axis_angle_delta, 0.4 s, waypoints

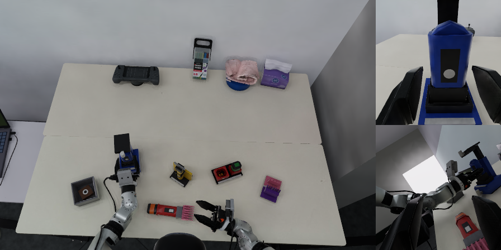R 225 -45 128, 30 89 34, 84 -8 -53, 53. L 401 226 95, 98 19 -1, 19 -98 -1, 54. Camera 26 -6 1099, 47 1 -88, 4 -100 1

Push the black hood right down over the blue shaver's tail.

right rotation: -0.50 -0.76 0.41 0.1; gripper: 5.4
left position: -6.5 -2.1 4.2; rotation: 0.13 -0.98 -0.14 8.0; gripper: 2.8
